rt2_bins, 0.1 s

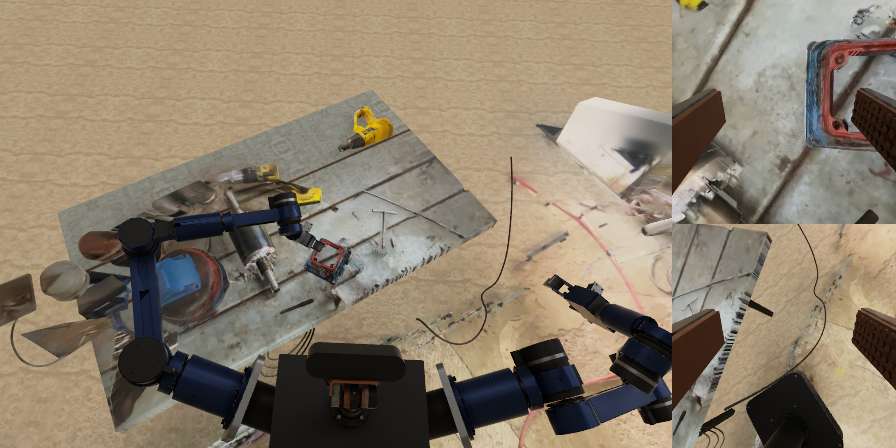R 237 -512 398, 57 -3 -82, -53 -78 -34, 75. L 508 147 130, 42 -4 -91, -40 -90 -15, 75. Camera -161 35 1324, 52 1 -85, 4 -100 1

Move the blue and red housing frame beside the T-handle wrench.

0 128 128 128 128 128 128 1 124 124 122 128 130 127 0
